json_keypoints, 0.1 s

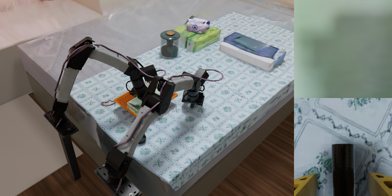R 585 -130 14, 41 22 -88, 48 -88 0, 52. L 387 29 35, 29 -2 -96, 4 -100 4, 94. Camera -325 -769 943, 52 57 -64, 74 -67 0
{"right": {"points": [535.6, -156.6, 119.9, 567.6, -98.1, 13.8, 602.3, -161.1, 13.9]}, "left": {"points": [352.0, 31.3, 150.2, 389.2, -28.2, 37.5, 384.8, 85.4, 33.4]}}

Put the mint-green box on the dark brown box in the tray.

{"right": {"points": [535.9, -156.2, 122.6, 568.3, -97.7, 16.7, 603.1, -160.4, 17.0]}, "left": {"points": [352.7, 47.5, 168.5, 390.5, -28.2, 66.0, 388.1, 84.2, 45.7]}}
